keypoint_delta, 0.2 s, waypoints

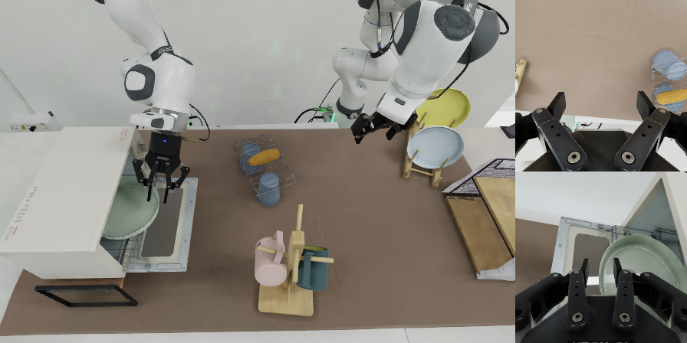R -242 624 391, -17 68 -71, -96 -27 -3, 35. L 316 568 544, -4 99 15, -99 -2 -17, 88. Camera 916, 1 80 61, 100 -1 0

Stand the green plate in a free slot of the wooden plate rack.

R492529500507501499497501499 L500500500500500500500500500
